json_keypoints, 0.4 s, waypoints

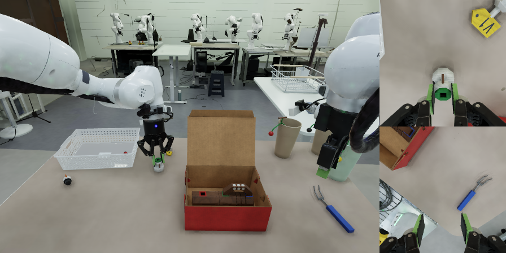R 337 -350 200, -1 0 -100, 71 -70 -1, 60. L 546 125 47, -18 -8 -98, 40 -92 1, 29. Camera -99 -21 540, 88 4 -47, 5 -100 1
{"right": {"points": [338.2, -350.2, 319.6, 308.8, -321.5, 199.9, 365.7, -377.9, 199.3]}, "left": {"points": [567.9, 135.1, 164.4, 556.0, 102.7, 46.9, 536.6, 147.6, 46.6]}}

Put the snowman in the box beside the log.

{"right": {"points": [338.2, -350.2, 319.6, 309.0, -321.7, 199.9, 365.5, -377.7, 199.3]}, "left": {"points": [568.1, 135.8, 175.0, 550.4, 116.9, 57.3, 542.5, 135.3, 57.3]}}
